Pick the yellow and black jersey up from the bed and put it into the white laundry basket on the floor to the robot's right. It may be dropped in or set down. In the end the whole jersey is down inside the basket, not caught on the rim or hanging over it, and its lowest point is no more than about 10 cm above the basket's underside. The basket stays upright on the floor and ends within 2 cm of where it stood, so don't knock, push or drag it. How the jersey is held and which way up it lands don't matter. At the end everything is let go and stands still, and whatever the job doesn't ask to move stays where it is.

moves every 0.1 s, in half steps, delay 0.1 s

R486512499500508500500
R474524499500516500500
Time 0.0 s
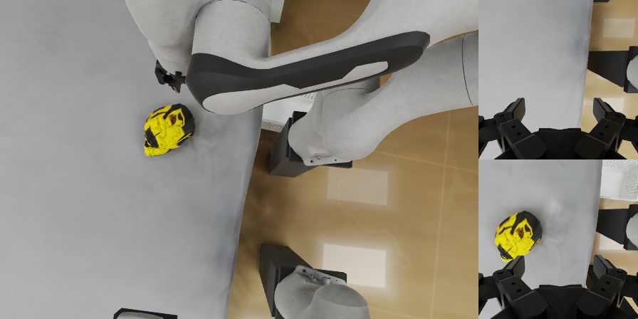C581 R478645314501600501599499490085e595560301 L464649189503600501599497489085e579560176

R452546497500530500500
R434566496500542500500
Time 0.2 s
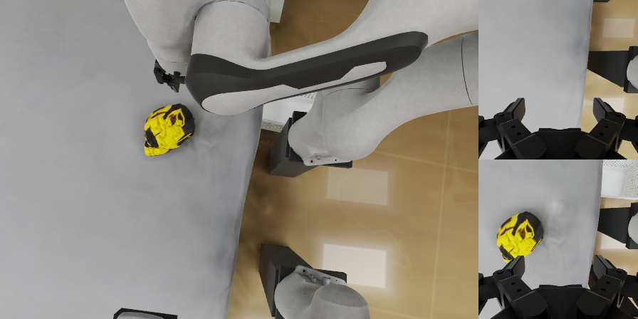C581 R477646314500600501599500486085e594560301 L464649189503600501599497489085e579560176

R416588495498554498500
R406604497498560498500
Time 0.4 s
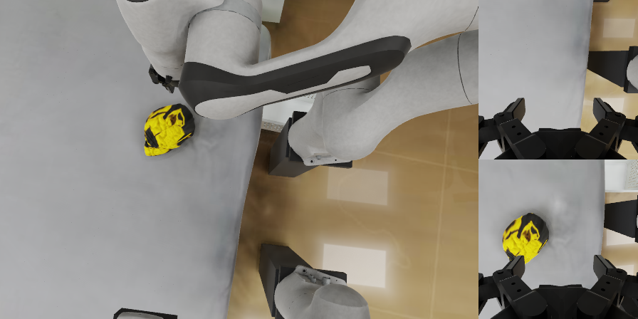C581 R472649313499600501597502477085e589558301 L464649189503600501599497489085e579560176

R400614498496564496500
R396618498496564496500
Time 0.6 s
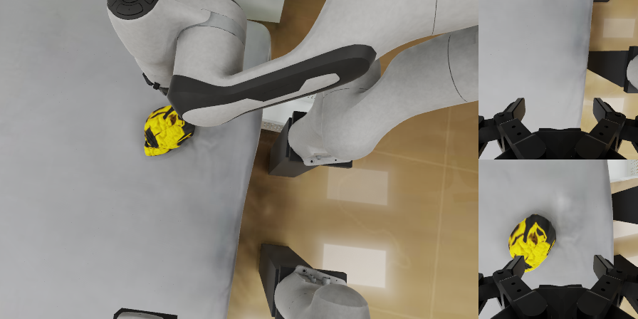C581 R467656313498600501593502463085e581555300 L464649189503600501599497489085e579560176

R396620496496564496500
R398624496496562496500
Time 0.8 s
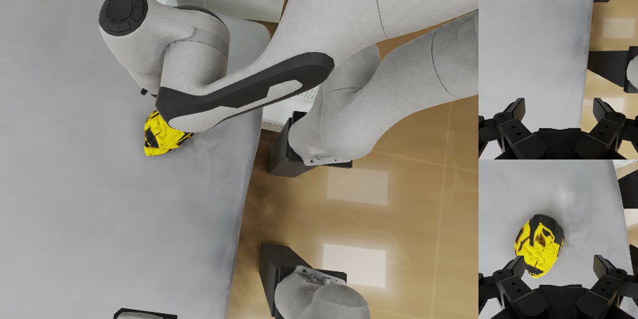C581 R459666313498600501584502446085e567553301 L464649189503600501599497489085e579560176

R410620495496556498500
R422616498496548498500
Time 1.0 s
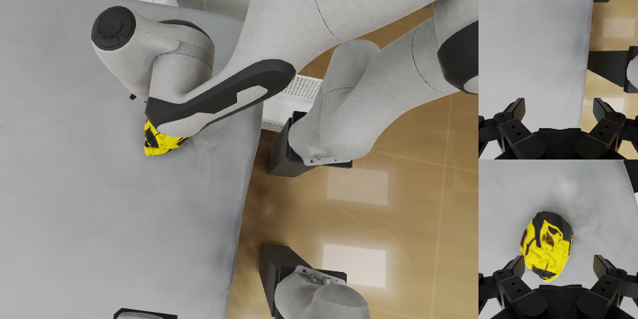C581 R454672312498600501577502437085e559552302 L464649189503600501599497489085e579560176

R440600499498538498500
R452584501498530498500
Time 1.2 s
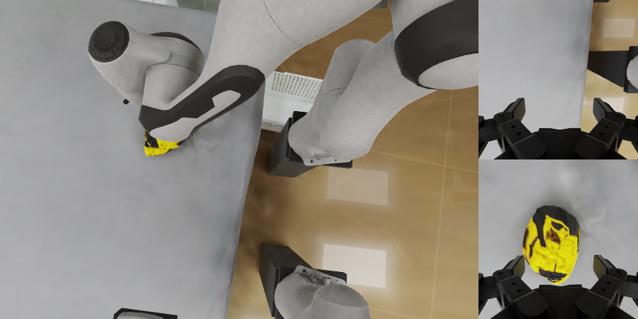C581 R449679312499600500570501428085e549553303 L464649189503600501599497489085e579560176

R468556502500520498500
R478532505502512498500
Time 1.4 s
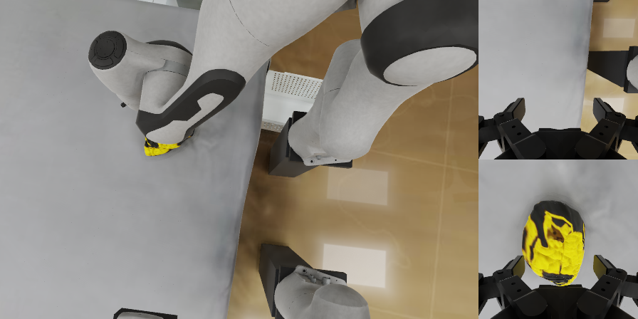C581 R446685311499600499565500424085e542554305 L464649189503600501599497489085e579560176

R486516505502506500500
R488508507
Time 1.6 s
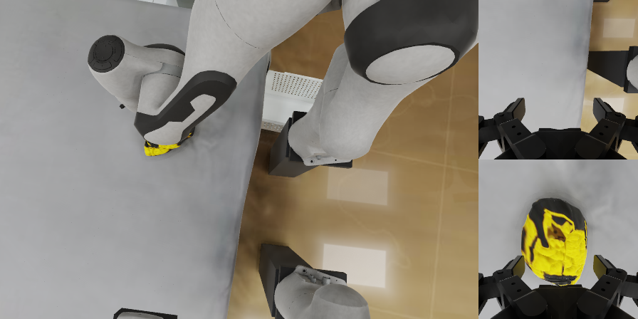C581 R445687311500600499563499422085e539555305 L464649189503600501599497489085e579560176

R492506508
R494508506
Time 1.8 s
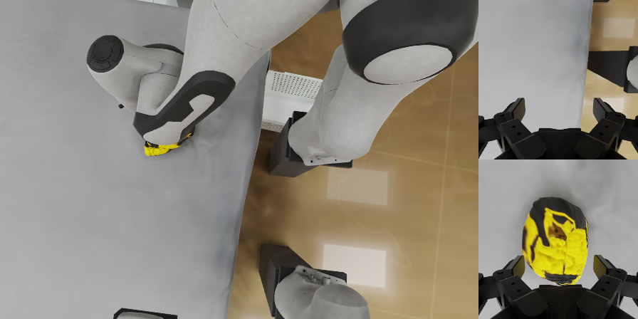C581 R445687311499600499562500422085e539555305 L464649189503600501599497489085e579560176

R496508506
R496508504
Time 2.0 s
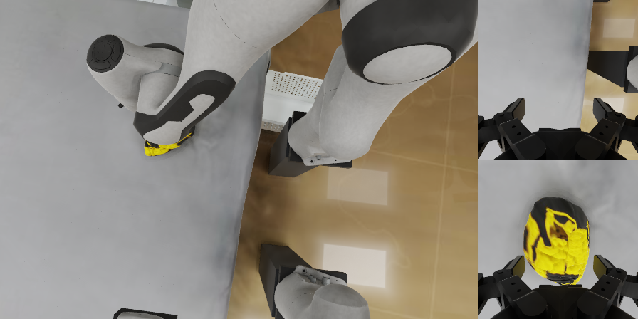C581 R445687312499600500562500421085e539555305 L464649189503600501599497489085e579560176

R496506502
R498504500
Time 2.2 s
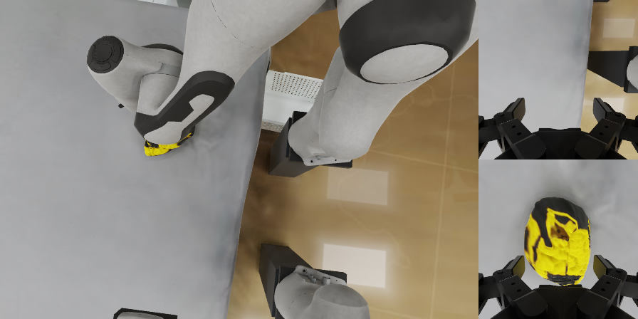C581 R444688312499600500562500421085e538555306 L464649189503600501599497489085e579560176

hold
hold
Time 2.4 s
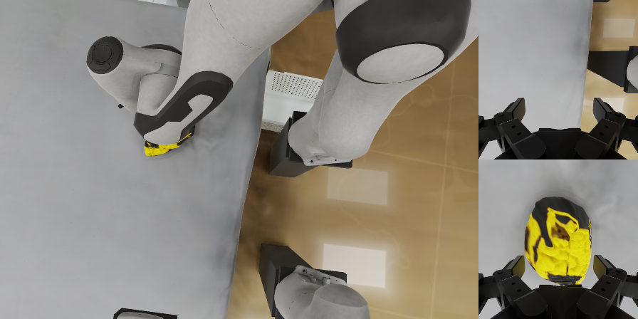C581 R444688312499600500562500421085e538555306 L464649189503600501599497489085e579560176

hold
hold
R510502505500500500473
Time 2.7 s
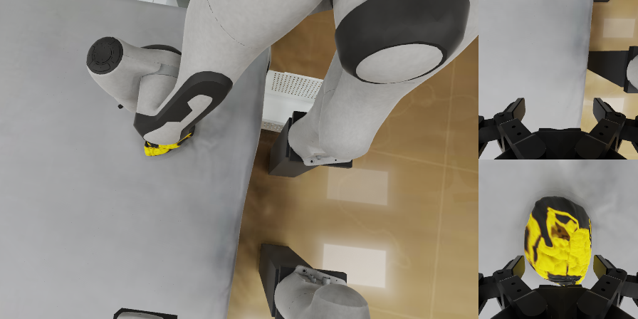C581 R444689312499600500562500421085e537555306 L464649189503600501599497489085e579560176

R518508509500500500473
R518520509500500500460
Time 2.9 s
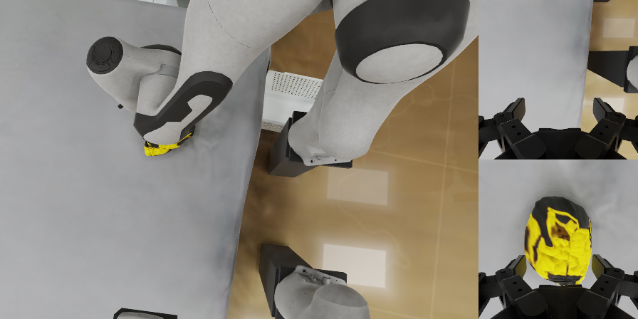C581 R444689312499600500562500421077e537555306 L464649189503600501599497489085e579560176

R518532509500500500460
R514542505500500500460
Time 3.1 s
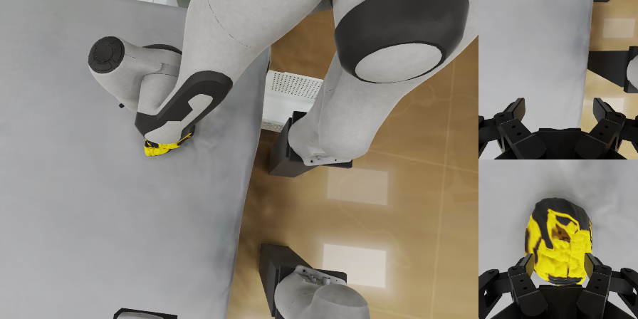C581 R445689313499600500561500421058e537555306 L464649189503600501599497489085e579560176

R512548503500500500460
R510546503500500498462
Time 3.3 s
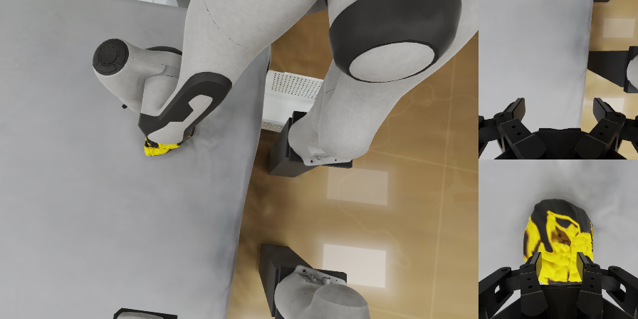C581 R445693313499600500561500421035e535556307 L464649189503600501599497489085e579560176

R508544502500500498471
R508536504500500500480
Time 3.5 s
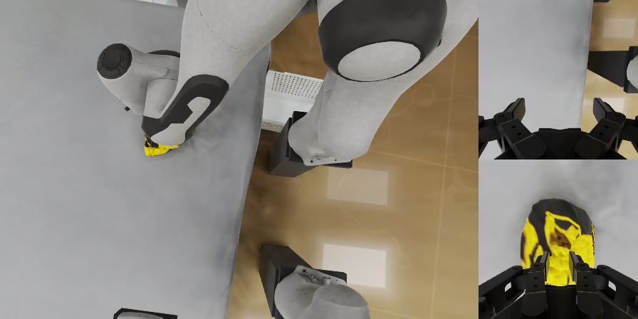C581 R445695313500600500561500421021e533556307 L464649189503600501599497489085e579560176

R506528504500500500490
R506518504
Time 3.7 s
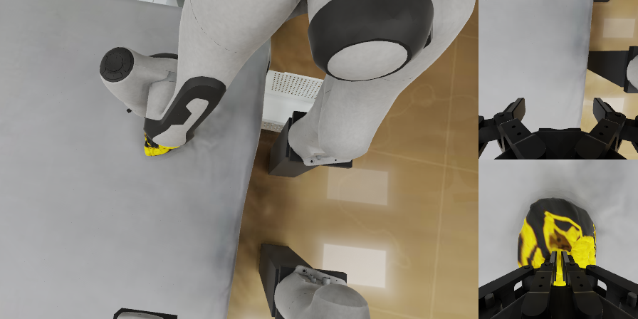C581 R445698313500600500561500421007e531557307 L464649189503600501599497489085e579560176

R508514504
R508512504500500500514
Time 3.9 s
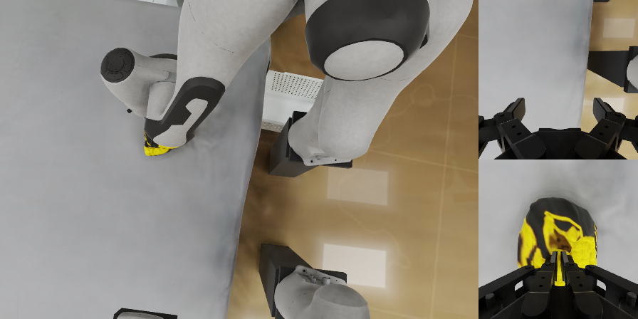C581 R445698313499600500562500421006e531557308 L464649189503600501599497489085e579560176

R508510504500500500514
R510512505500500498524
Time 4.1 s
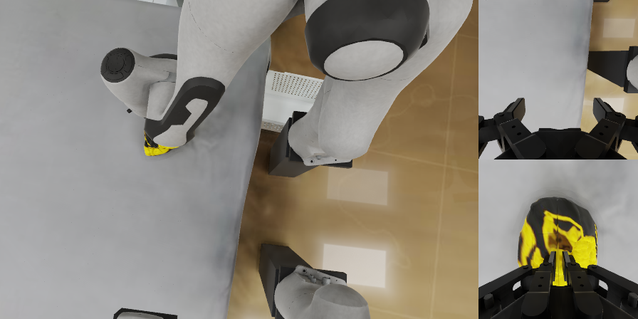C581 R445698313499600500561500421014e531557308 L464649189503600501599497489085e579560176

R512512503500500498516
R512510503500500498528
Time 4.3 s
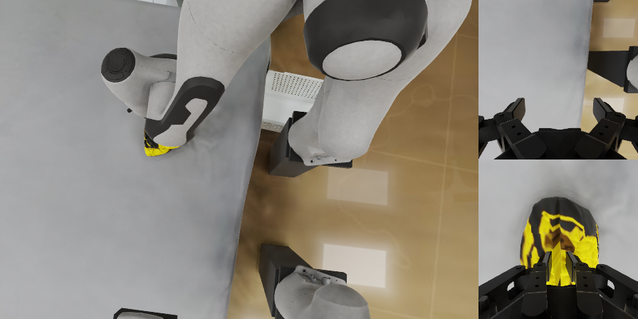C581 R445698313499600500561501421024e531557308 L464649189503600501599497489085e579560176

R510510501500500498521
R508498500500500498515
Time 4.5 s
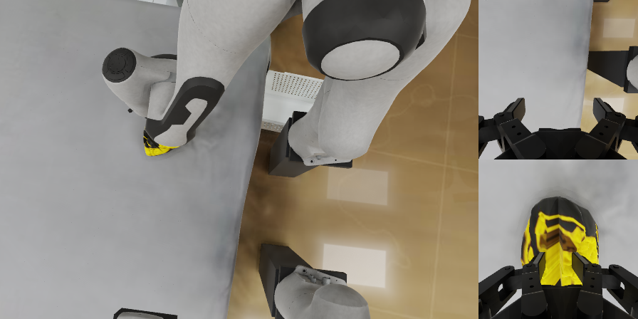C581 R446700313499600500561500421044e530558308 L464649189503600501599497489085e579560176

R504486500502500500506
R498470504502500500506
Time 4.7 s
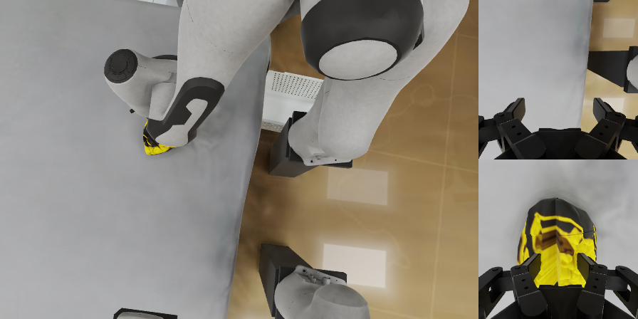C581 R446700313500600500561500421049e530558308 L464649189503600501599497489085e579560176

R496456504
R485454519488500491506
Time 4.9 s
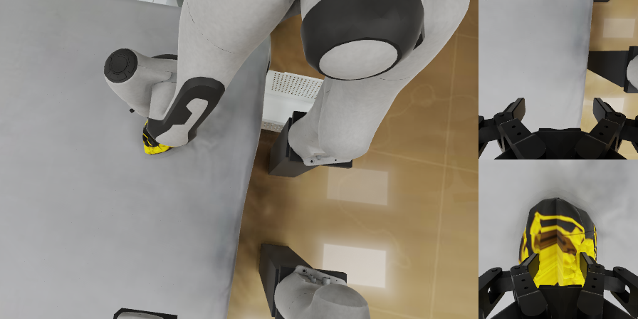C581 R446700314499600500561500421053e530558308 L464649189503600501599497489085e579560176

R474452533475500481500
R464468540465500474500
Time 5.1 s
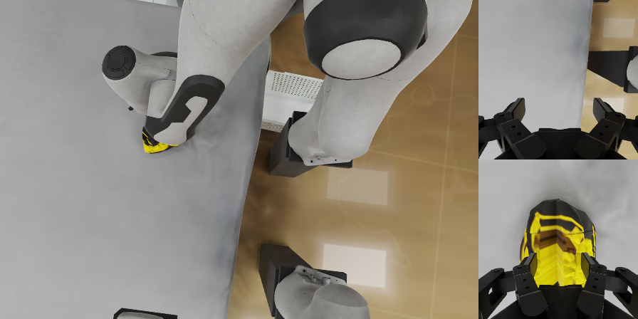C581 R446698316503600498561496421058e531558308 L464649189503600501599497489085e579560176

R451484543461500474500
R454496525469498482500
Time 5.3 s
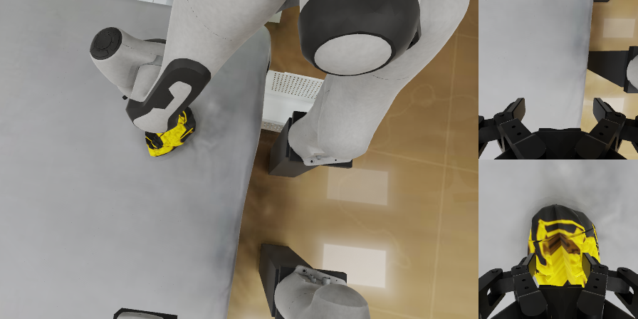C581 R445696320510599490559486421058e528559311 L464649189503600501599497489085e579560176

R460500504479498489500
R469496486484496495500
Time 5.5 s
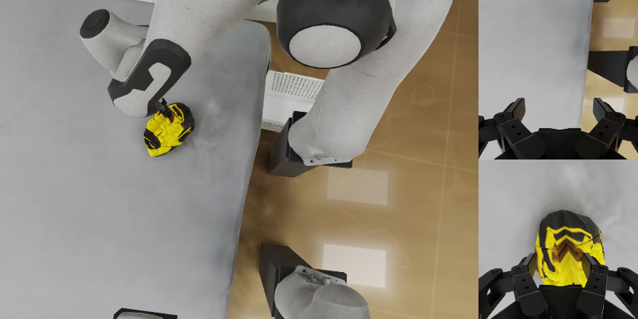C581 R444697323513598487559482421058e525560312 L464649189503600501599497489085e579560176

R475484477488496497500
R479474475490496499500
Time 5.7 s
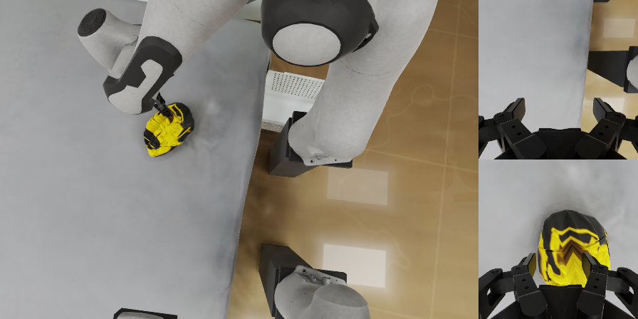C581 R443699324515598485558479421058e522562314 L464649189503600501599497489085e579560176

R481470475490498501500
R483474479492498502500
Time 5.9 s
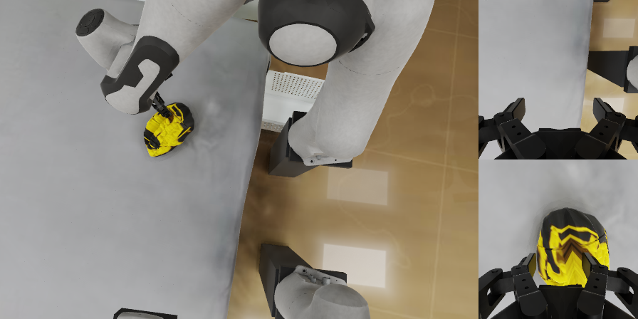C581 R441698322515597483559477422058e522562314 L464649189503600501599497489085e579560176

R493480488
R500488496
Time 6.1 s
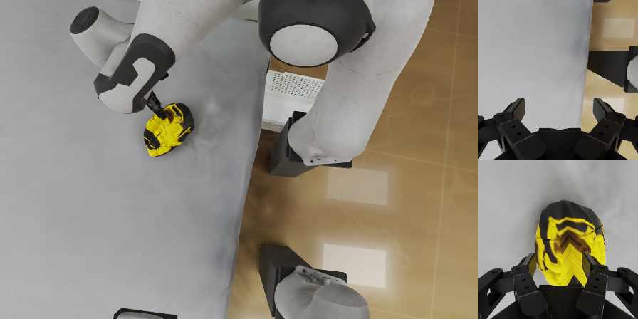C581 R440697321515597482559476423058e522562314 L464649189503600501599497489085e579560176

R506494500
R506498502
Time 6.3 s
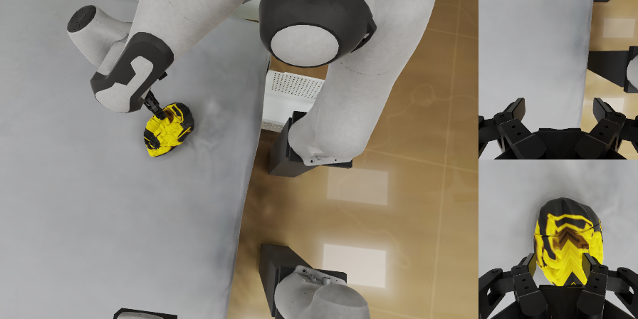C581 R439696321515597481560476423058e522562314 L464649189503600501599497489085e579560176

R506500502
R506502502
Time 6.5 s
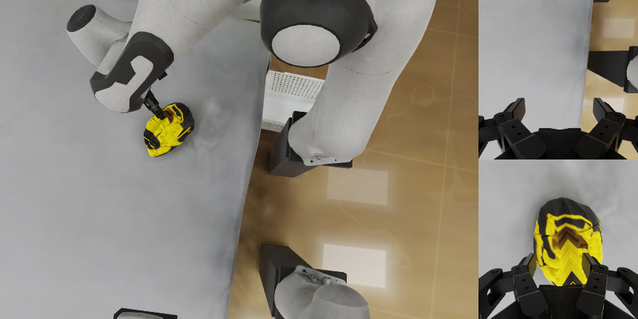C581 R439696321515597481560476423058e522562313 L464649189503600501599497489085e579560176

R506502502
R506502502
R506500502
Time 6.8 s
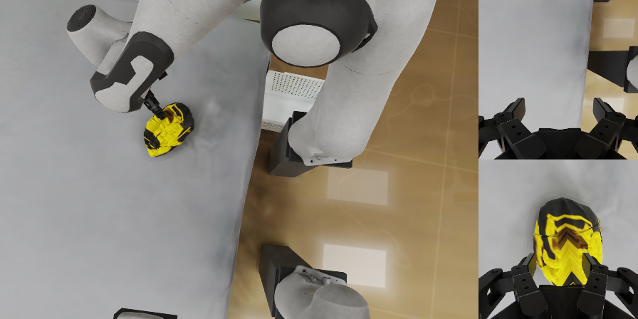C581 R440696321515597481559476423058e522562314 L464649189503600501599497489085e579560176

hold
hold
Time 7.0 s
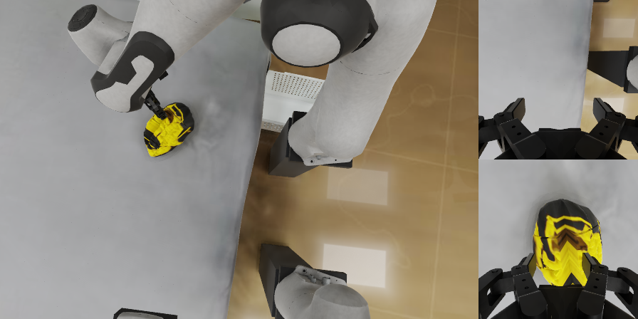C581 R440696321515597481559476423058e522562314 L464649189503600501599497489085e579560176

hold
hold
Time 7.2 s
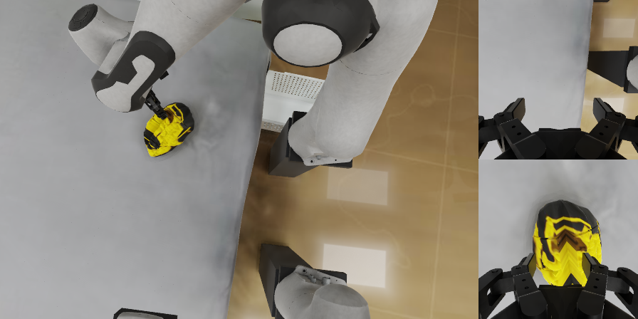C581 R440696321515597481559476423058e523561313 L464649189503600501599497489085e579560176

hold
hold
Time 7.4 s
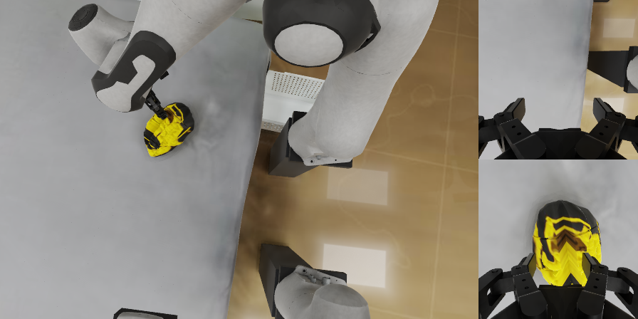C581 R440696321515597481559476423058e523561313 L464649189503600501599497489085e579560176

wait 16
R496504504496498498500
R492508508492496496500
R485512511487492489500
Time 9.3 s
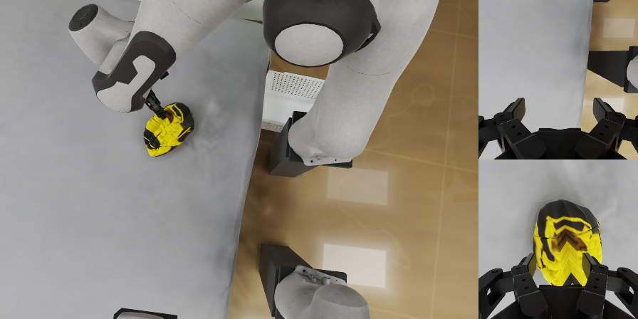C581 R440696321515597481560476424058e522562314 L464649189503600501599497489085e579560176

R479516515483490485500
R473516516479490481500
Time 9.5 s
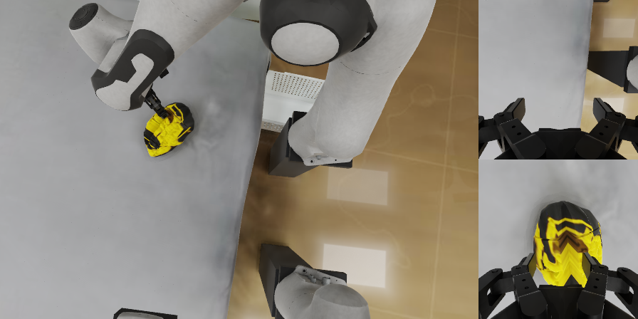C581 R440697322517596479562473426058e521563315 L464649189503600501599497489085e579560176

R467518518477488481500
R467516516477490481500
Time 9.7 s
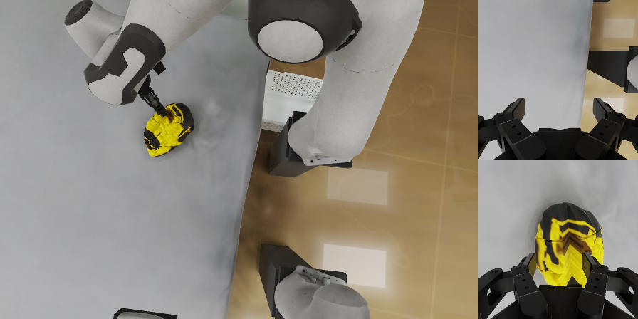C581 R439697323520595476562469428058e518564316 L464649189503600501599497489085e579560176

R469514512479490483500
R478516505485494487500
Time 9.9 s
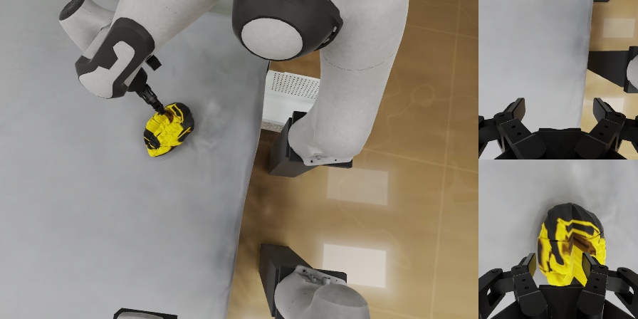C581 R438699325525593473563463432058e515567318 L464649189503600501599497489085e579560176

R486518497488498491500
R495518490492500494500
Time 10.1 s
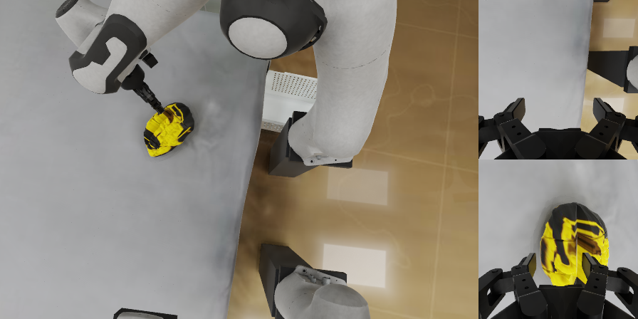C581 R437700325527592471563460434058e512569320 L464649189503600501599497489085e579560176

R501516488494500494500
R503524486494500496500
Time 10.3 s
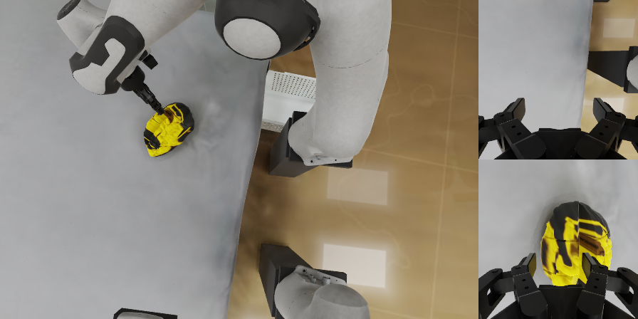C581 R437702325528591470563459434058e511570320 L464649189503600501599497489085e579560176

R505532484
R507536484
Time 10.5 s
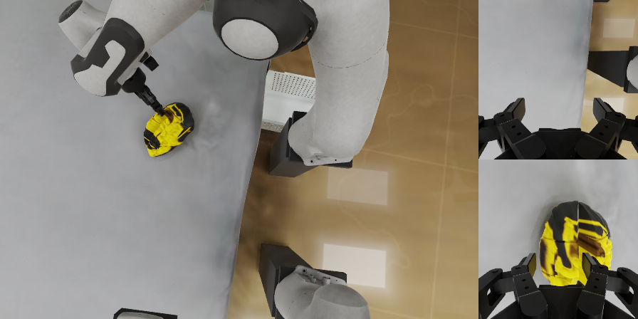C581 R437703324529591469563458435058e510571321 L464649189503600501599497489085e579560176

R507538484
R507526486498500500492
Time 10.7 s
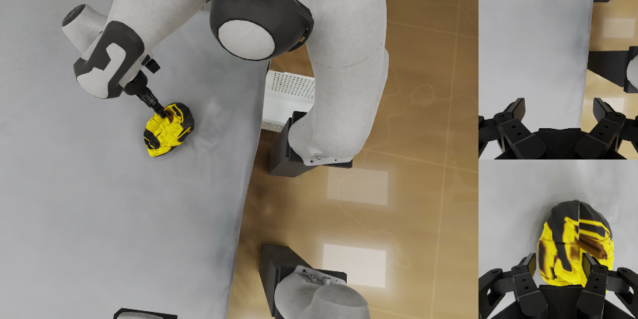C581 R438706323529590469563457435058e509572321 L464649189503600501599497489085e579560176

R505514486498500500492
R503500488498500500483
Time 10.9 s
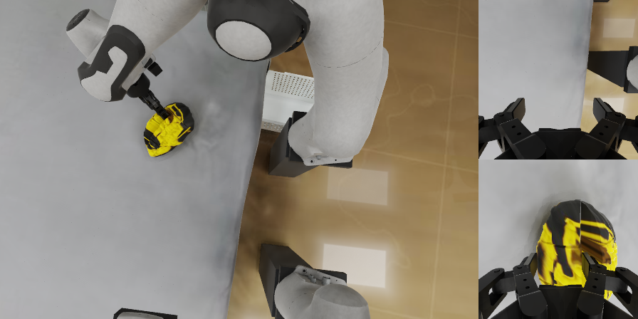C581 R439708322530590469563457435052e508572321 L464649189503600501599497489085e579560176

R503492490500502500489
R502490492500502500480
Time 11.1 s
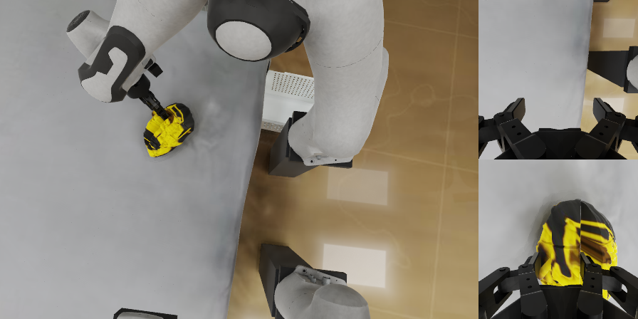C581 R439707322529590468563457435042e508572321 L464649189503600501599497489085e579560176

R504496496500502500488
R504498496500502500464
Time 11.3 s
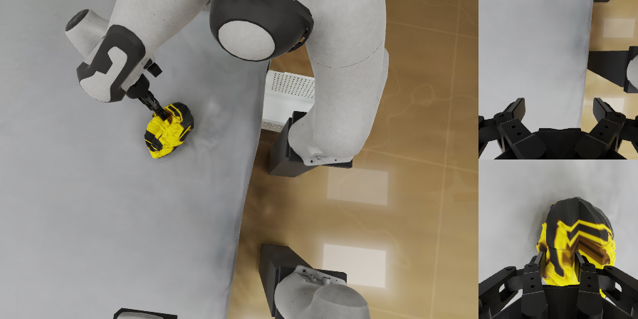C581 R439706321529590468563457436028e509572321 L464649189503600501599497489085e579560176

R504504498500502498472
R504504498500502498472
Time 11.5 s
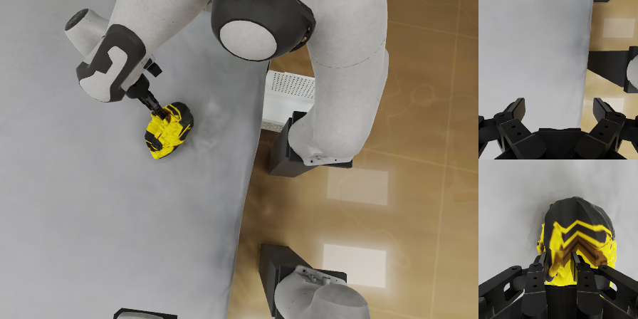C581 R439706321529590468563457436028e509571320 L464649189503600501599497489085e579560176

R504504498500502498472
R504504498
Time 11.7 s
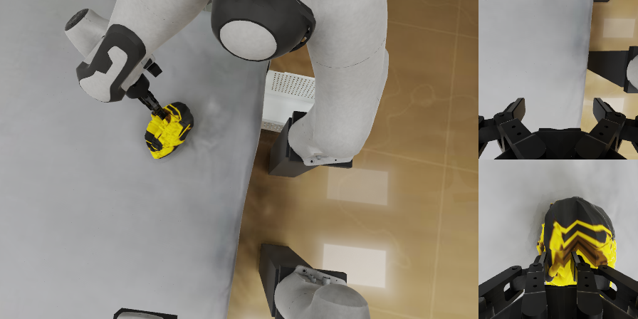C581 R439706321529590468563457435028e509571320 L464649189503600501599497489085e579560176

R504504498
R504504498
R504504498
R504504498
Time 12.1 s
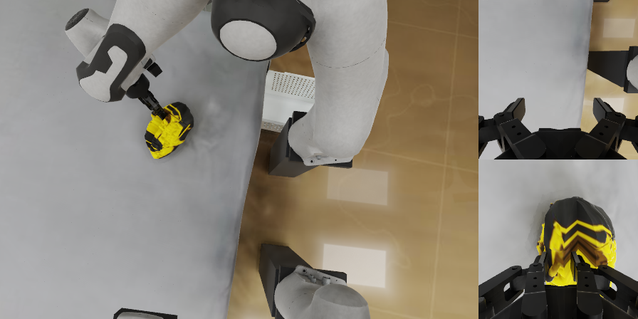C581 R439706321529590468563457435028e509571320 L464649189503600501599497489085e579560176

R504504498
R504504498
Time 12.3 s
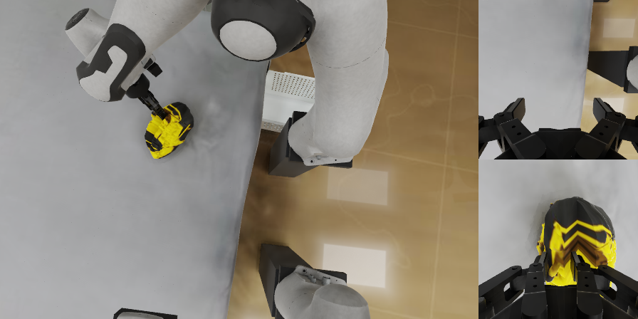C581 R439706321529590468563457435027e510571320 L464649189503600501599497489085e579560176

R504504498
R504504498
R504504498
R504504498
R502504498
R502504498
R502504498
R502504498
R502504498
R502504498
R502504500
R502488500
R502474500
R502442500
R504410500
R504366500
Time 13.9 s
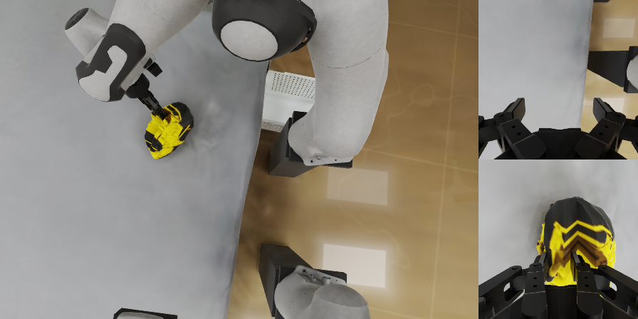C581 R439704321529590468563456435027e511570320 L464649189503600501599497489085e579560176

R504332502
R526330532510508505490
